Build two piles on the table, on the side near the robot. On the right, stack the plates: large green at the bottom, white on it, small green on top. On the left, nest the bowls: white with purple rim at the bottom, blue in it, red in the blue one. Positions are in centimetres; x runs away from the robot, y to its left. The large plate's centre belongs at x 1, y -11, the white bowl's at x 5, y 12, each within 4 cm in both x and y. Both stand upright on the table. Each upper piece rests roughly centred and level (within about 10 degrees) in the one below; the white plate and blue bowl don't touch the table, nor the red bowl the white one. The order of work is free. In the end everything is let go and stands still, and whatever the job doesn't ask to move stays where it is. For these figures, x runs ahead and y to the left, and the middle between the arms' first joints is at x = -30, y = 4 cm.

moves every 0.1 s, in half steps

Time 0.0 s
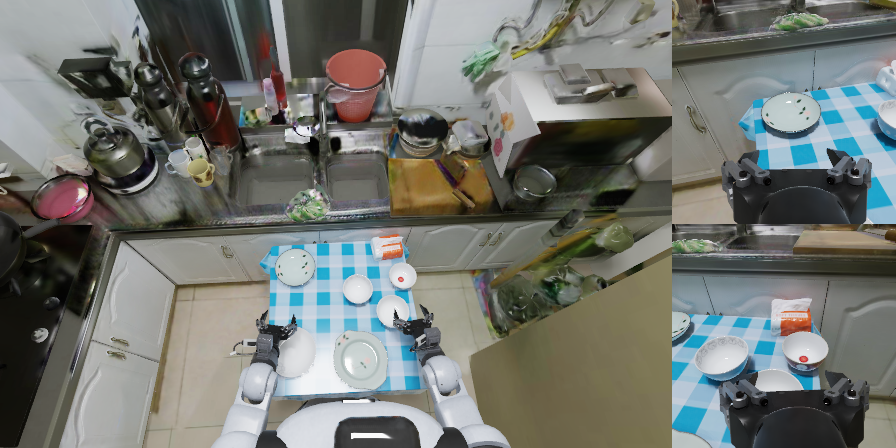C561 R565805342487558580598498518090e596750194 L456807338509559580599500489090e436749188

R507514500491506504479 L491508485494500494490
R512526500479510508479 L483514468489500488490
R518532505466518512460 L463524446479498477473
R523538505457524515467e618490610 L457530433470496465478e449464480
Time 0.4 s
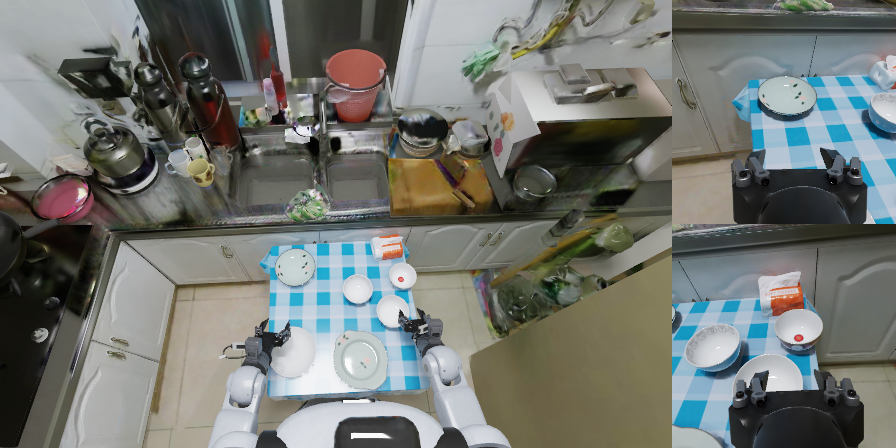C561 R568811342490571569599508507054e598753202 L453811330519566573598483491069e431745186

R519536507455522514465e659464641 L446532428464496460467e430460491
R525550497447522514480e648452655 L447534426460498458477
R524548496453520511489e599462629 L443536426461496457473
R528542497462516507500e561472595 L442540423458496457483
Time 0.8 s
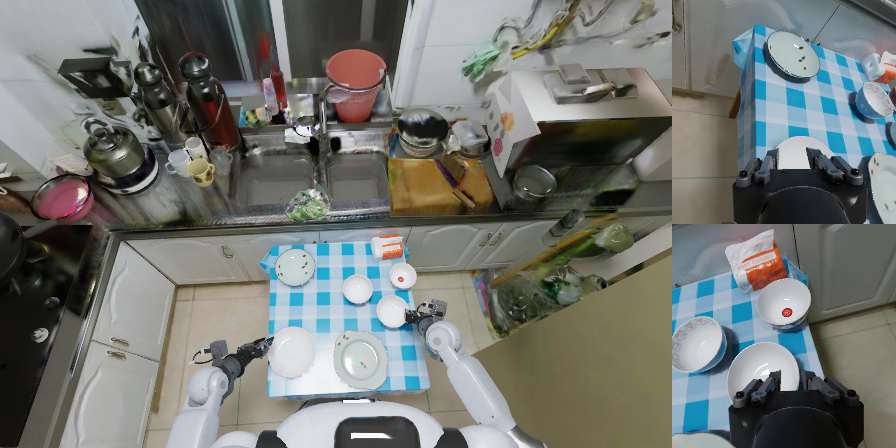C561 R570819342489587548598518489027e619747223 L445817314543573554586448502034e412734188

R519520503485506502500 L447552426461498464490e374408550
R508508503 L457558433467498470500e408430556
Re529476521 L481556455475498480500
Re538468526 L496548483486500489500
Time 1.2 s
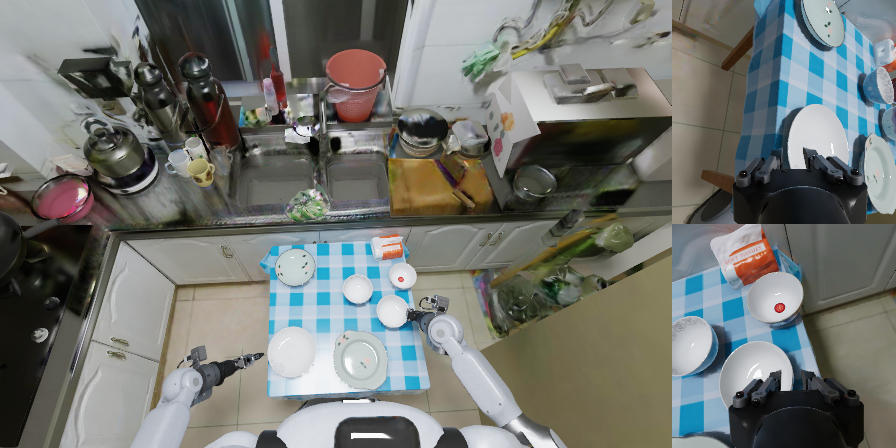C561 R572821342489589545597519487027e623744229 L439826304556573540574435515028e395722196

L509522501494500494500e486500529
L500510500e485490516
hold
hold
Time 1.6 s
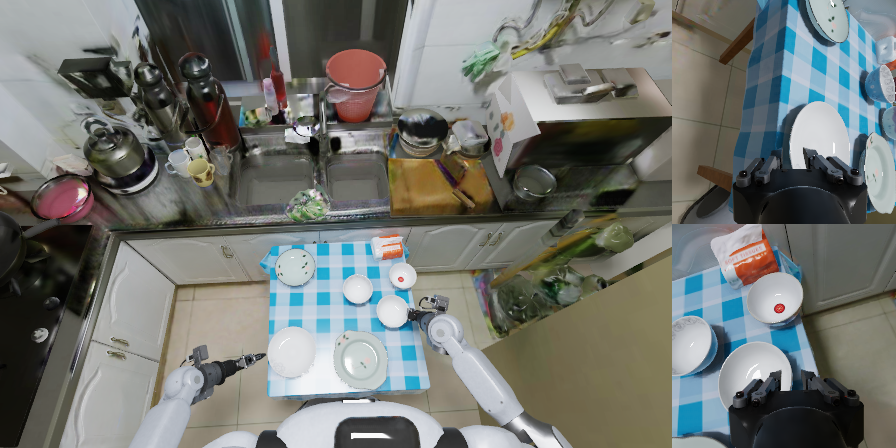C561 R572821342490589545598518487027e625743230 L441829303558572538573433516028e393722200

hold
hold
hold
hold
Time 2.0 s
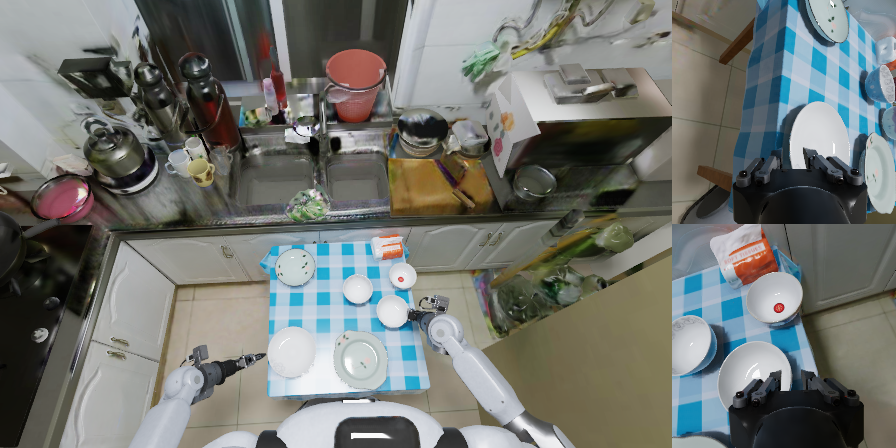C561 R572821342490589544598518487027e626742231 L441829304558572538573433516028e393722200

hold
R497518501 L506512502
R496536500 L513524501
R492544497e509492523 L519530500e488500526
R491542499e516486531 L521530501e482494531
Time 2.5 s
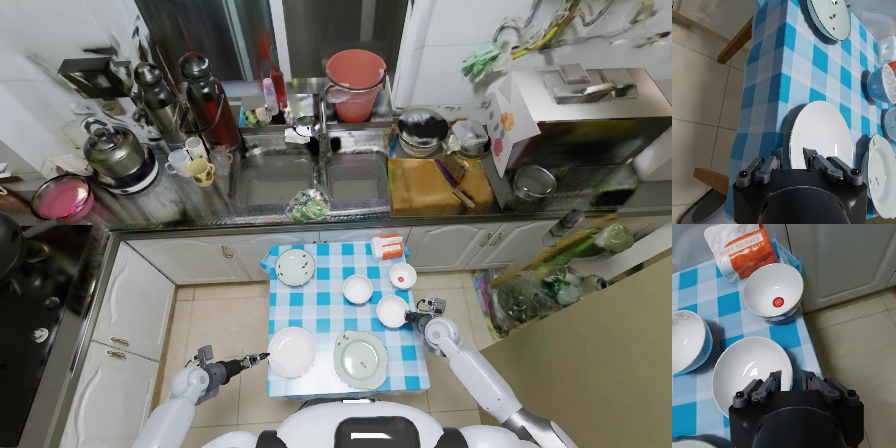C561 R571827342490589545597518487027e626742233 L444833305558572539572433516028e393724202

R497524501 L517528499
R497510498 L519524500
Re510488514 L511514502e494500517
Re511488512 L503506499e489492514
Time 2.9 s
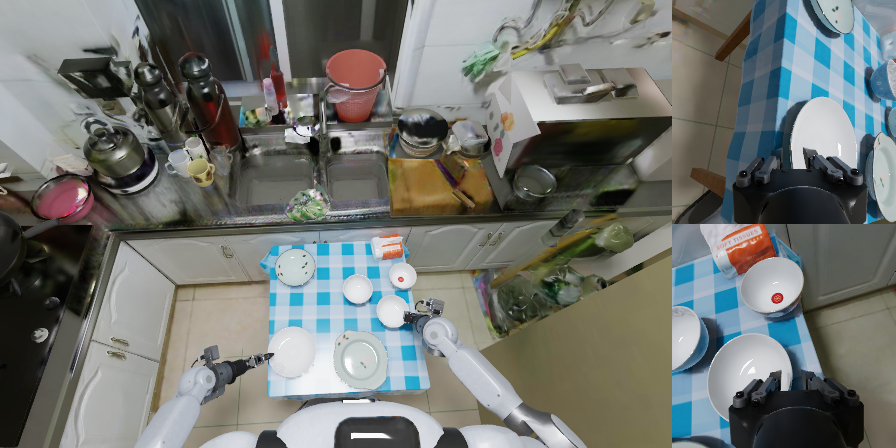C561 R571829342490589544598518487027e628740236 L447836305558572538572433516028e392724206

L498504496
hold
hold
hold
hold
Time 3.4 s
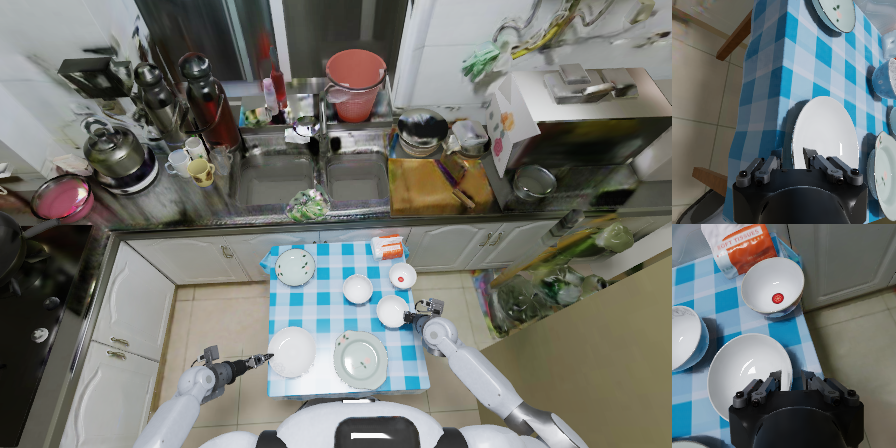C561 R571829342490589544598518487027e628740236 L446836305558572538573433516028e391724206

hold
hold
hold
R500500500500500500473 L500500500500500500472
R500500500500500500473 L500500500500500500472
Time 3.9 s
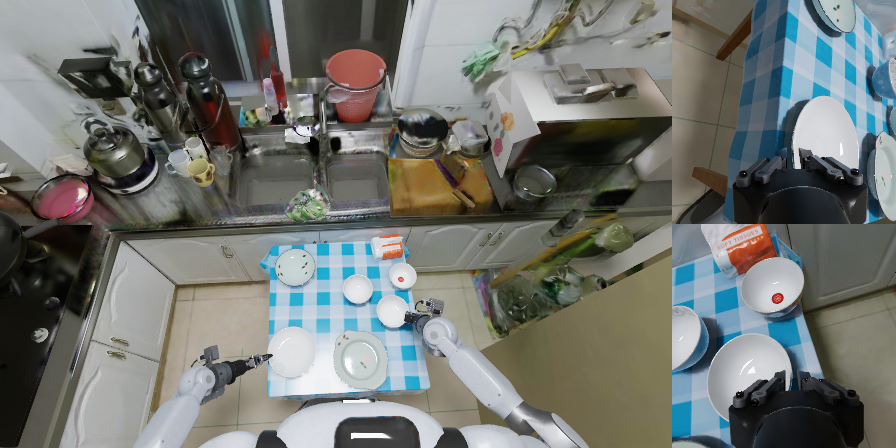C561 R571829342490589544598518487010e628739236 L446837305558572538573433516009e391723206

R500500500500500500484 L500500500500500500484
hold
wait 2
R501476498 L499480497
R499452497 L499462497
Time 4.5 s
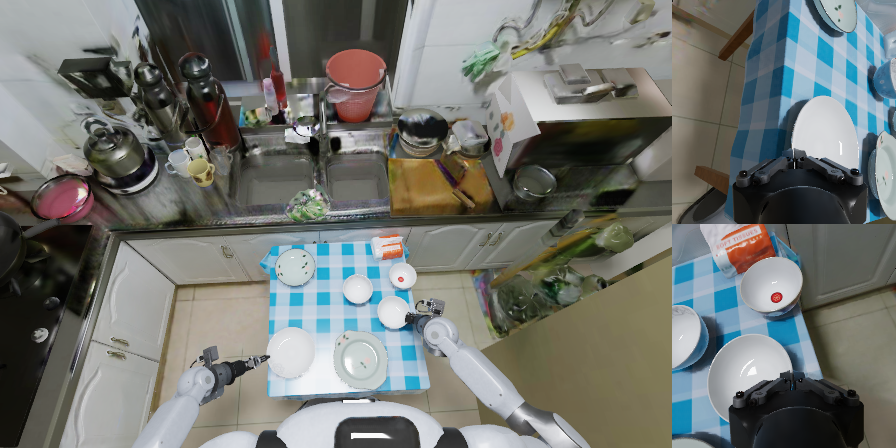C561 R571827341490589544598517487004e630738236 L445835304557573538573434517002e390721206

R494440494502498501497 L497454475e459430505
R489442484502496501497e537456509 L496456455e452412505
R494468487e531460518 L492478426
R496486500 L496486424
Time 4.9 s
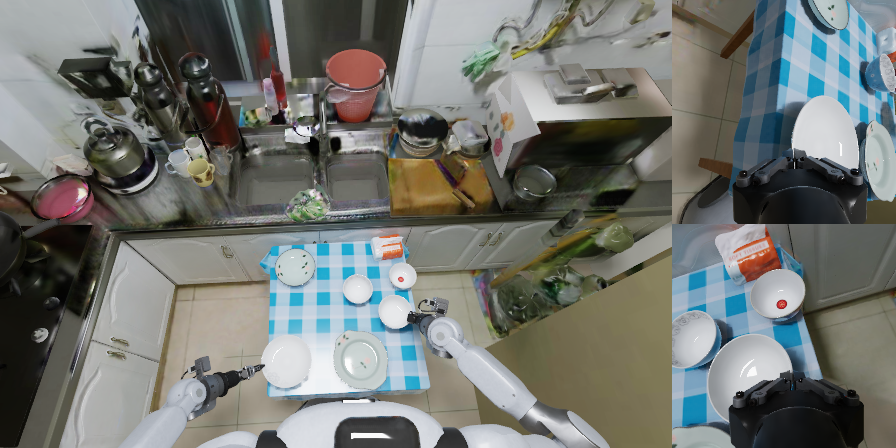C561 R571819339489589544598517488004e635732237 L443829294557573538573434516002e384707205

R494498501 L495490440
R496496502 L496490455
R496496502e509488513 L501490479
R497496501e509488513 L505492496
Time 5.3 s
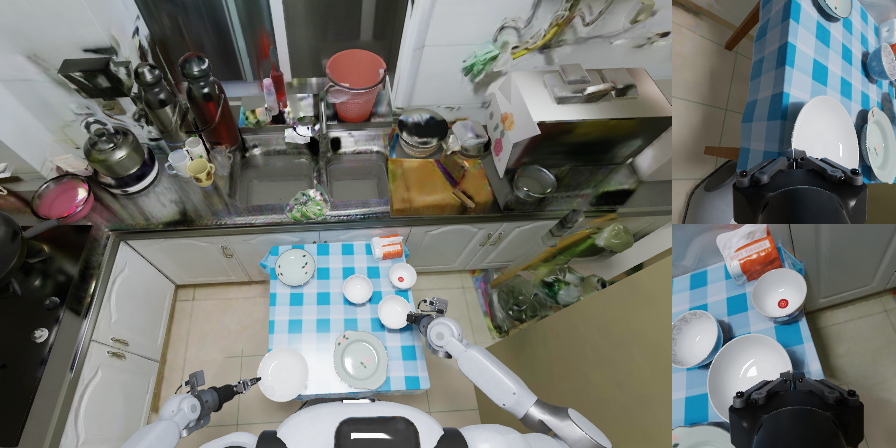C561 R570819339489589544598518488004e636731238 L441829285557573537573434517002e382701203

L508490505
L506492506
L507492504
L505492503
L504494505
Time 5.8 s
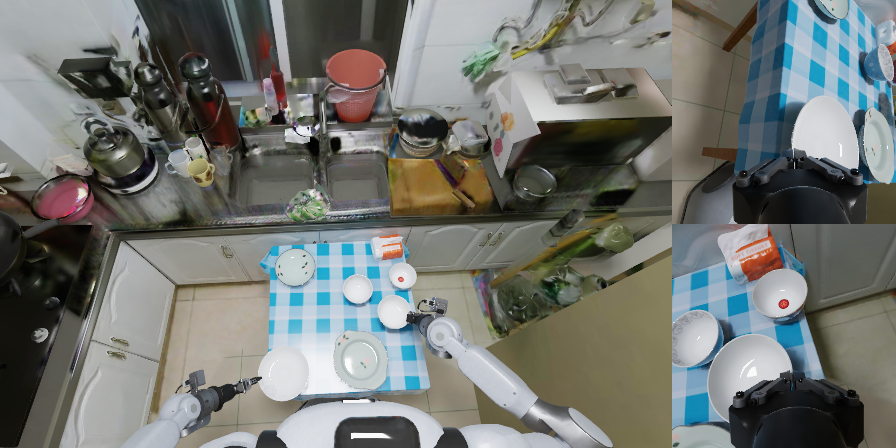C561 R570818339489589544598518489004e636730239 L442828286558573538573434516002e382701203

L503498502
hold
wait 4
R484488499
R467474496500496500496
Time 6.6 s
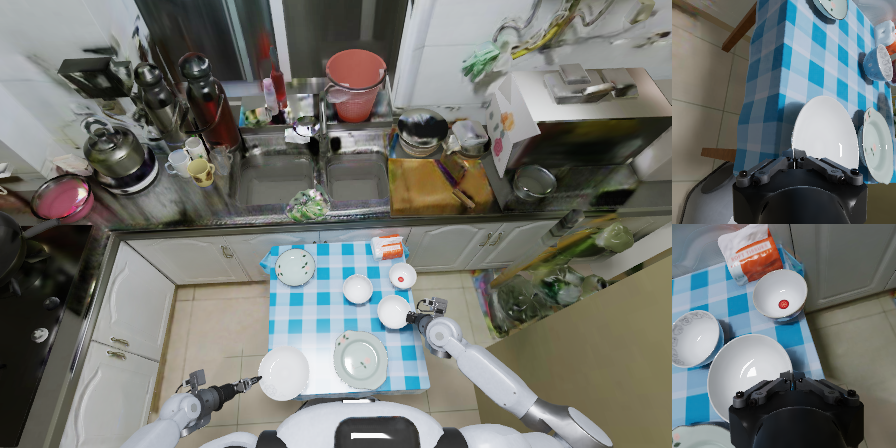C561 R569817339489589544598517489004e635731240 L442828286558572538573433516002e382701203

R439452492500492500497
R425440488500492500497
R394444488501488503496e476522542
R382458485501486503496e464530553
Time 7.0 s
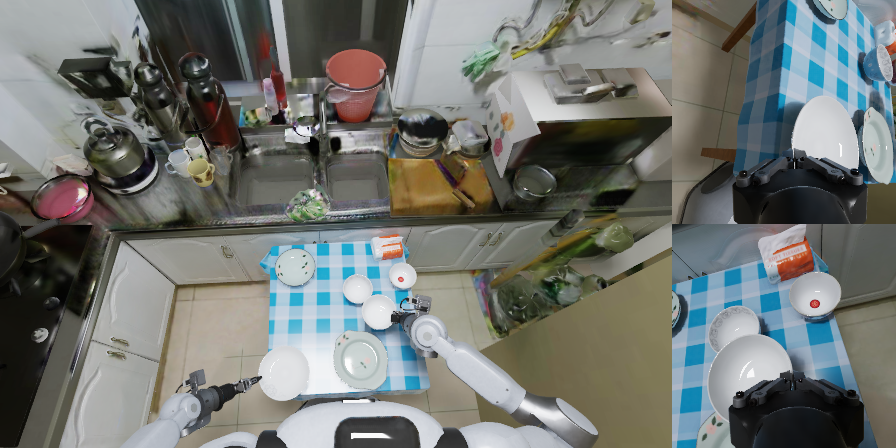C561 R555808337487590543598517493004e632734244 L442828286558572538573433516002e382701203

R374484482500484500497
R372506481500482500497
R375526480499482502497
R386536482498484499497e434538548
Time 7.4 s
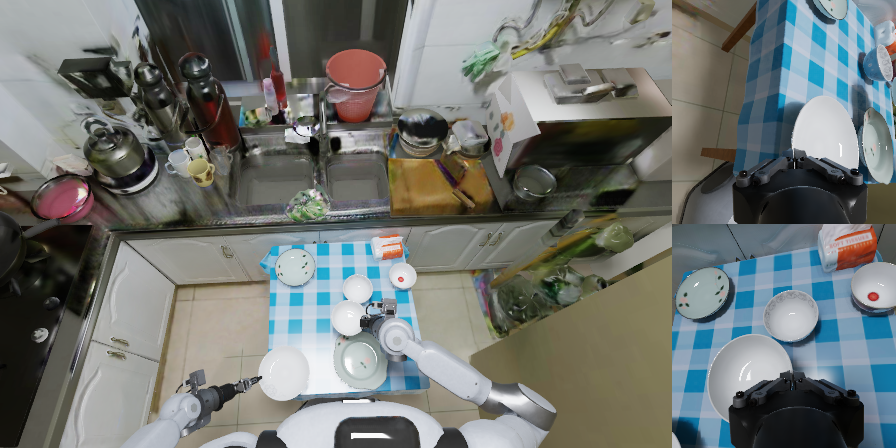C561 R525808333481589541598518507004e617746254 L442828286558572538573433516002e382701203

R387544481498486499497e434532553
R388544483500486500497
R400550482498488499496
R414554486498490499497
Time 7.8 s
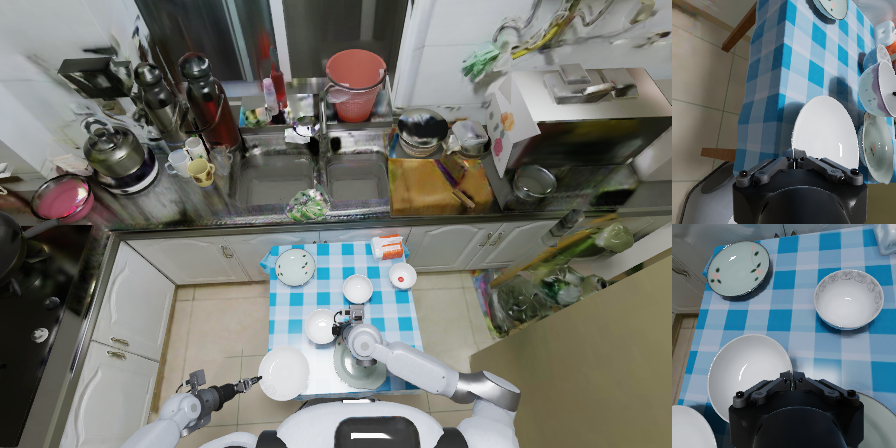C561 R503817329477589538597518516004e604752262 L442828286558572538573433516002e382701203

R458560495499494497497e469506523
R496562500e498494518
R513550506
R506536502
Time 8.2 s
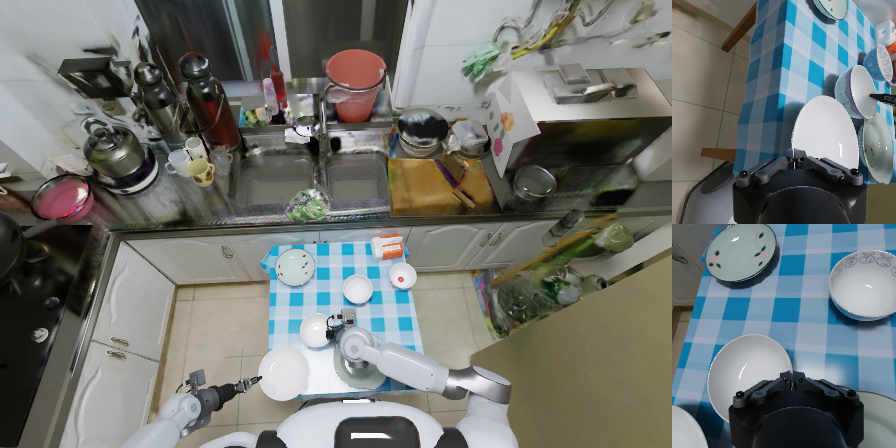C561 R500827329477590538597518518004e601753264 L442828286558572538573433516002e382701203

R502518501
R499508497
R498502499
hold
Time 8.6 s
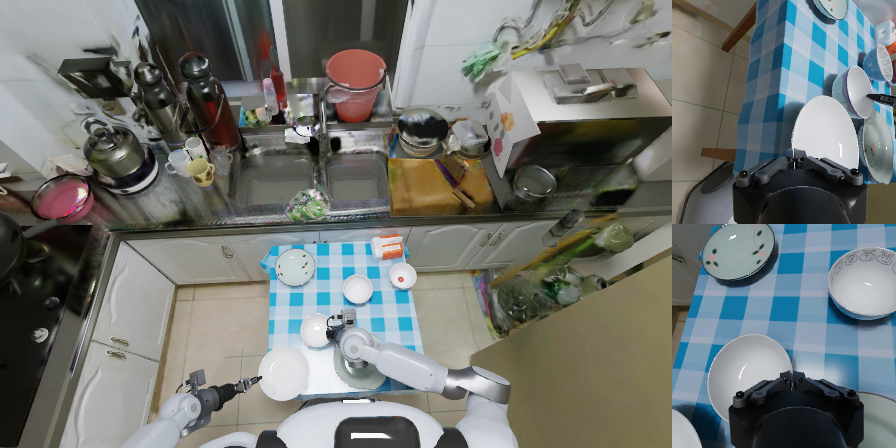C561 R500829329477590538597517518004e601753264 L442828286558572538573433516002e382701203

R498502499500498500515
R499502497500498500515
R501502498500500500512
hold
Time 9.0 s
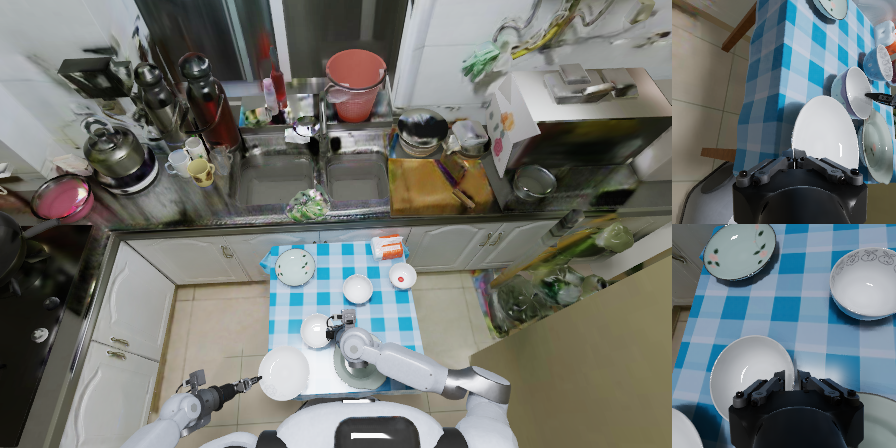C561 R500829329477590538597518518017e601753264 L442828286558572538573433516002e382701203

hold
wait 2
R504482500
R508464503
R512444500500500507500
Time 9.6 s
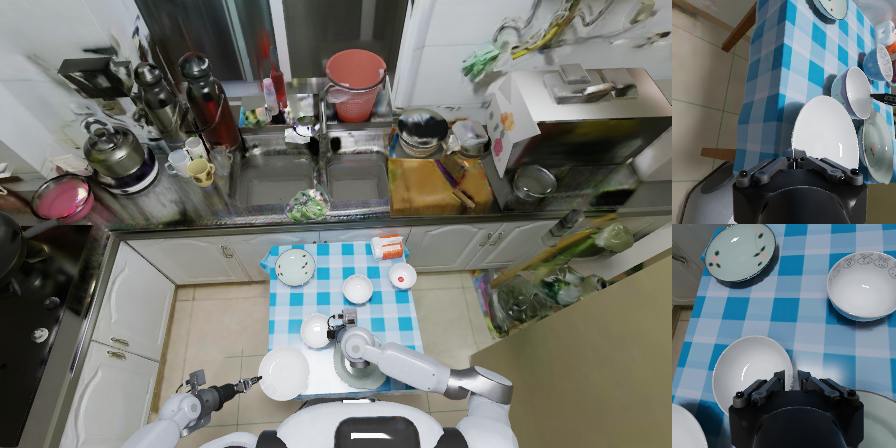C561 R501824329476590537597518518017e604751263 L442828286558572538573433516002e382701203

R517434499499502513500
R555458476496506528500
R585484452495508542500e644424414
R618510437493510545500e653396393
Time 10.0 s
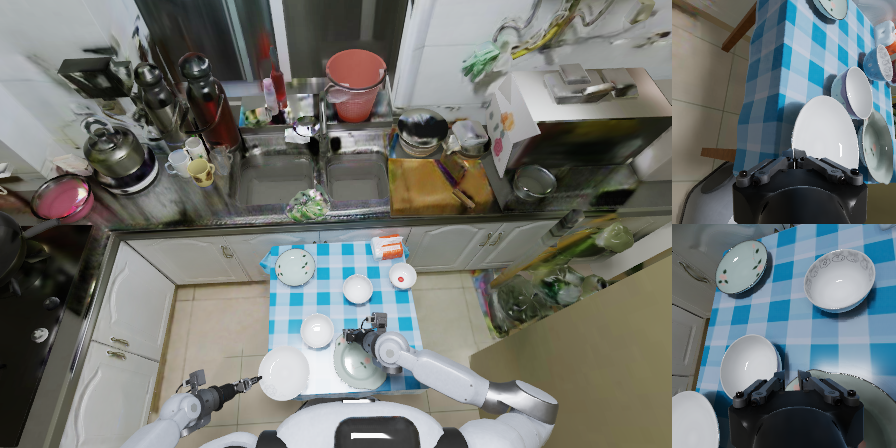C561 R513818322456582536590542513017e624740252 L442828286558572538573433516002e382701203

R611508437491510551500
R618518437490512553506
R620520441490512553506
R625526437490512550500
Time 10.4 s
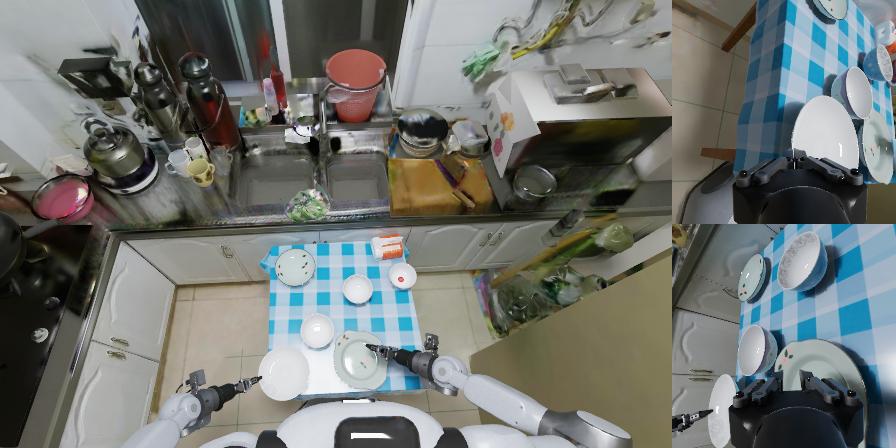C561 R534818309427558536564577505022e643720236 L442828286558572538573433516002e382701203

R627528441489514547500
R615534445491510537500
R603538449493508529500e492514471
R553542472495506518500e481536478
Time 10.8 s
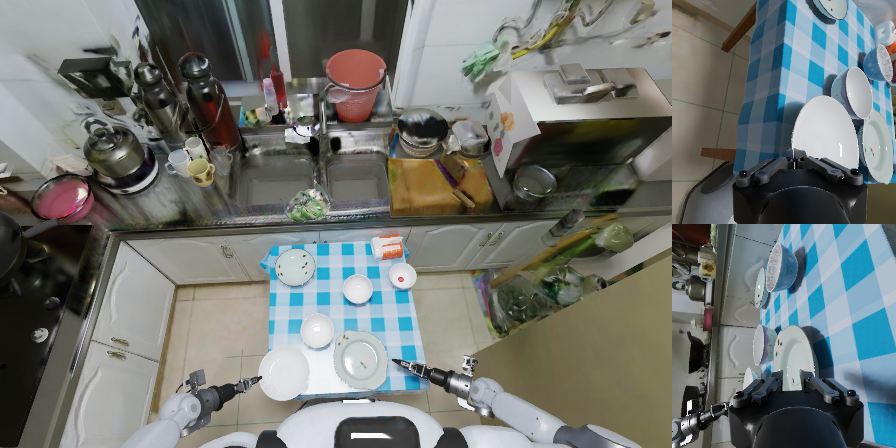C561 R552821299416538538541591499023e644716231 L442828286558572538573433516002e382701203

R511546493495506508500
R494520506498502506500
R501508506
R504502505
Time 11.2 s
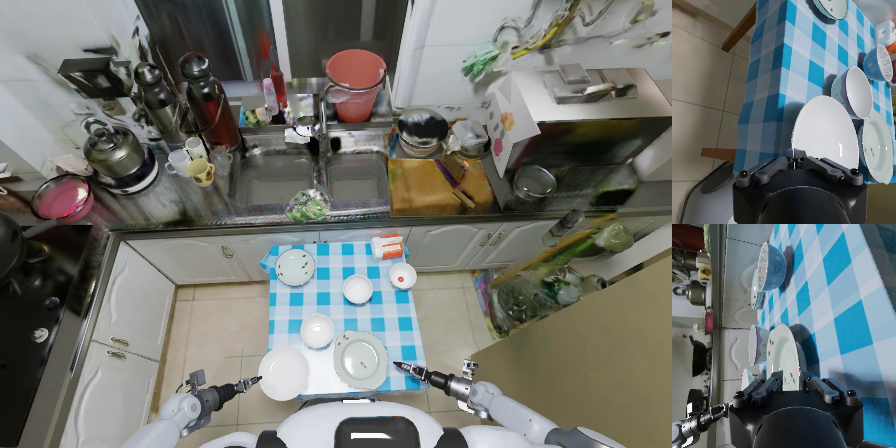C561 R554827298415535539537593496023e641722230 L442828286558572538573433516002e382701203

hold
hold
R491514504
R482528505
R473530505
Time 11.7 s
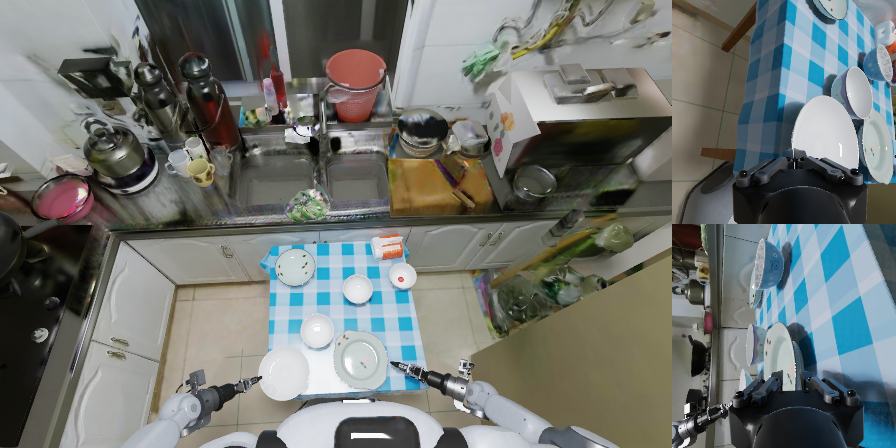C561 R552829299415535538536593496023e639725230 L442828286558572538573433516002e382701203

R472526506
R470520507
R470516507
R482510505
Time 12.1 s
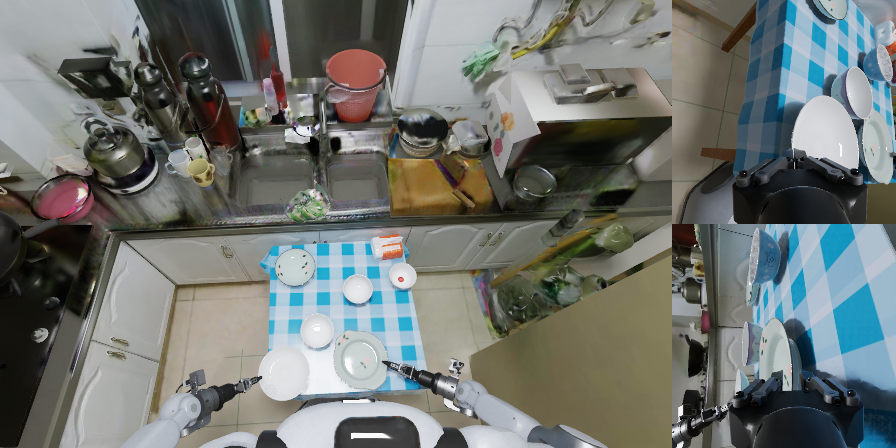C561 R545833300415535538536593496023e636730230 L442828286558572538573433516002e382701203

R496504502
R503502502
hold
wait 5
R502500501500500500477
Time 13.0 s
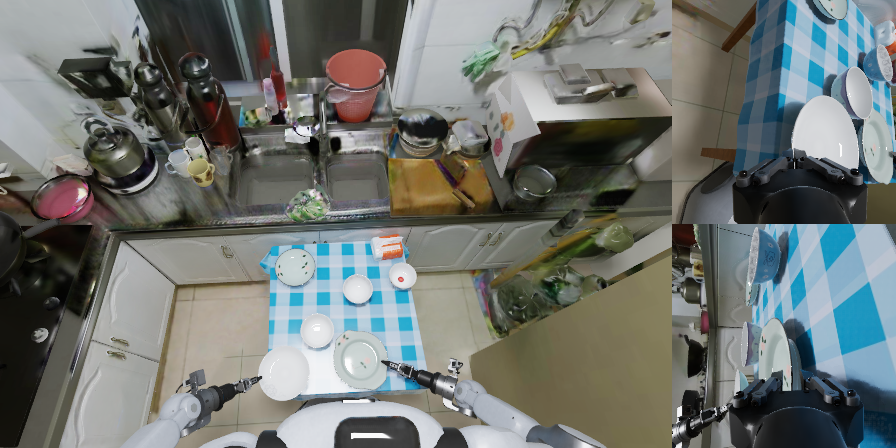C561 R545834300415535538537593496023e635731231 L442828286558572538573433516002e382701203

R500500500500500500477
R500500500500500500487
hold
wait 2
R503478499
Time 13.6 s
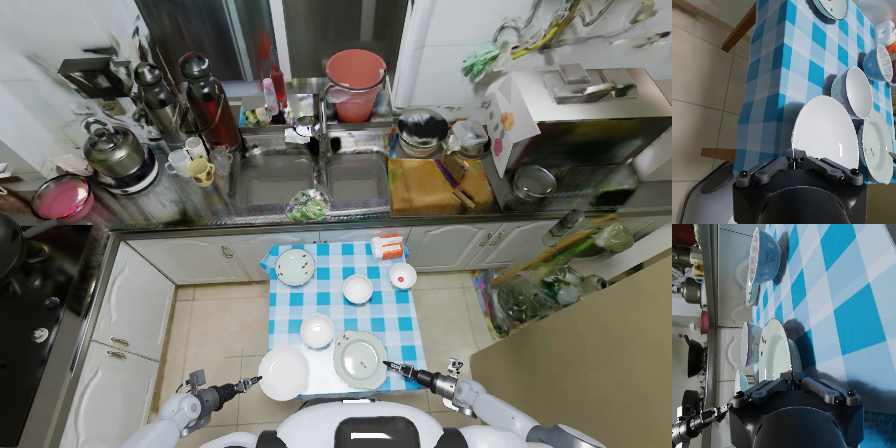C561 R545833300415535538537593496002e636730230 L442828286558572538573433516002e382701203

R504456500500502500498
R518452509502506501498
R520452517502506504498
R512468515
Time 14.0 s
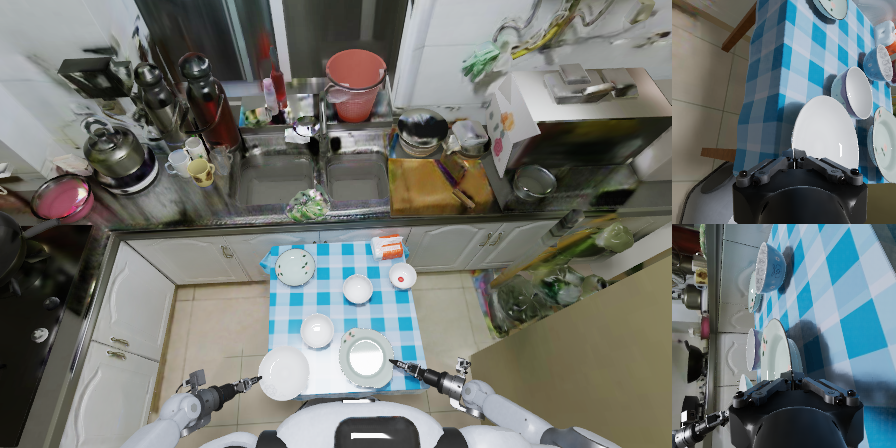C561 R550828301416537541538592494002e640724229 L442828286558572538573433516002e382701203

R499482509
R489488502
R491490504
R492490505
R492490505
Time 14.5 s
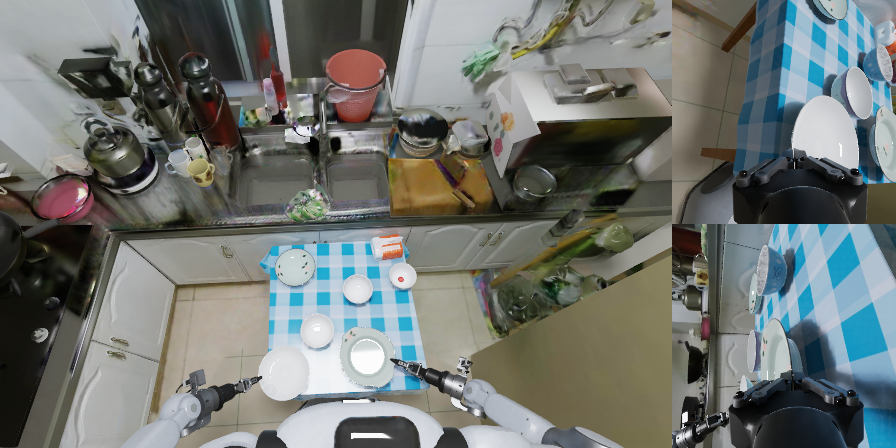C561 R550826301417537541538592495002e641723229 L442828286558572538573433516002e382701203

R493490503
R496494502
R499496502
hold
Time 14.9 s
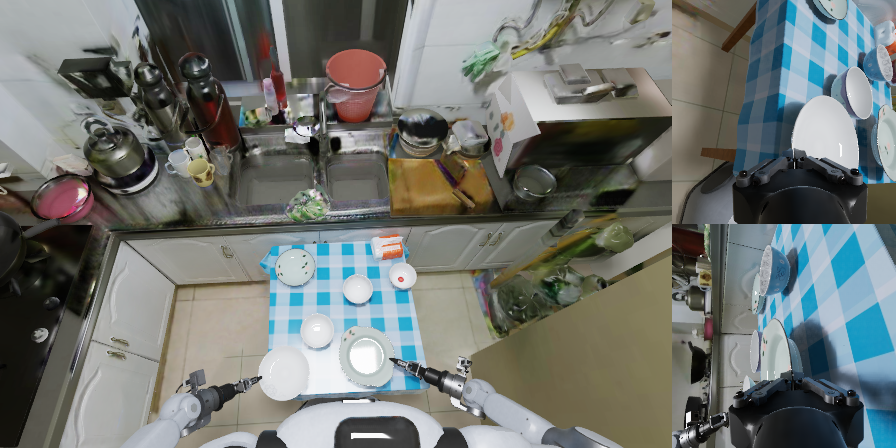C561 R550826302416536541537593495002e641723229 L442828286558572538573433516002e382701203

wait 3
R520500510499504502498
R539500517499508502498
R570506528499516502498
R588508532498522503498
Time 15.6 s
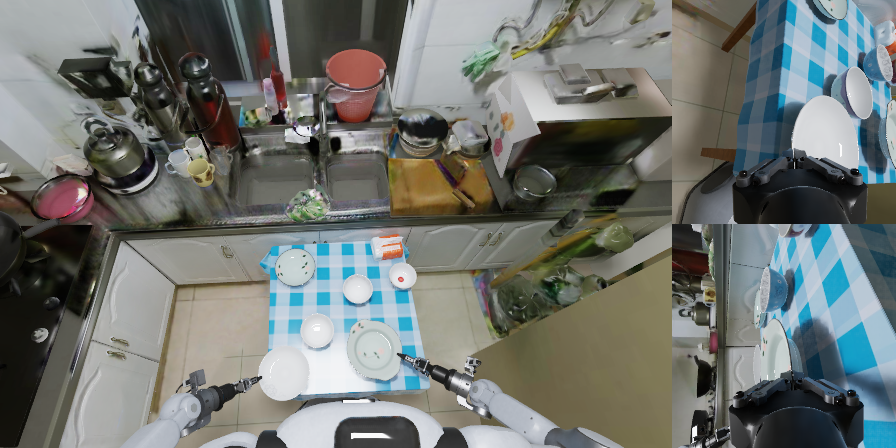C561 R559825306419533548533594491002e641723229 L442828286558572538573433516002e382701203

R569528522497516501498
R541544510498510499498
R515544502
R507538500
